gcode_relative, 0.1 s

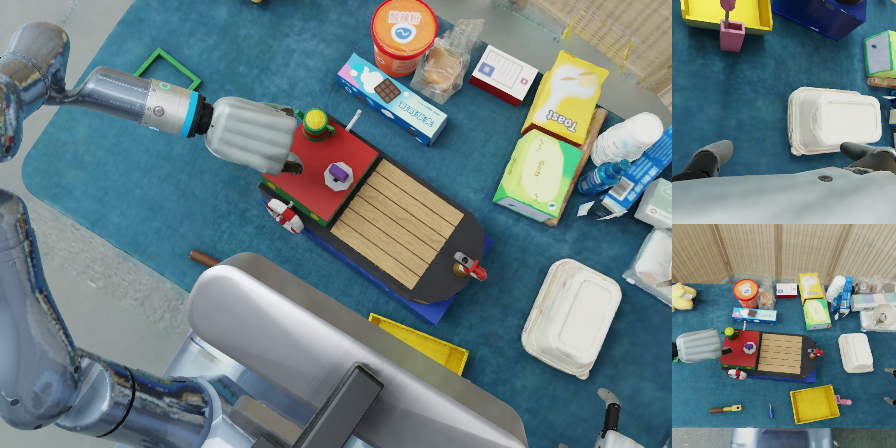R 312 -378 149, 31 46 -83, 91 11 40, 97, tips -21 77 139, -27 160 136, -31 81 85, -49 78 81, -63 79 64. L 367 232 270, 3 -1 -100, 15 -99 2, 44, tips 19 93 125, 36 131 136, 29 80 71, 47 78 67, 63 84 55. Camera 216 14 1083, 14 10 -99, 58 -82 0

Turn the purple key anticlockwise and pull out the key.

T2 G91 G1 X5.6 Y-13.2 Z-3.8 A0.6 B-1.8 C-1.6 S52.4
